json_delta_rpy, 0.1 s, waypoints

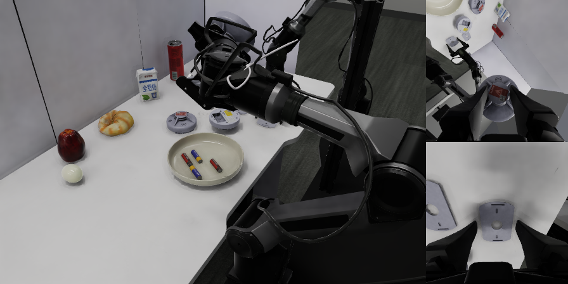R 217 -235 13, 1 1 -100, -99 -10 -1, 75. L 183 119 382, 51 -84 -18, 70 28 66, 42. Camera -159 683 651, 43 -67 -60, -84 -54 -1

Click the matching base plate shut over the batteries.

{"right": {"position": {"x": 0.4, "y": -0.2, "z": -3.0}, "rotation": {"roll": -0.2, "pitch": 0.1, "yaw": 0.8}, "grip": 0.76}, "left": {"position": {"x": -0.2, "y": 0.0, "z": 0.1}, "rotation": {"roll": 0.0, "pitch": 0.3, "yaw": 0.6}, "grip": 0.20}}
